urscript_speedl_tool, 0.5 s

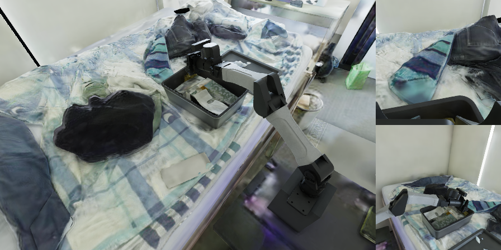R -8 616 909, -60 27 75, 79 5 61, 54. Camera 722, -3 76 65, 100 4 0

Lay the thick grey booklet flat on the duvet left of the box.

speedl(in_tool([0.001, -0.001, 0.000, -0.01, -0.01, 0.00]), a=5)
rq_move(62)
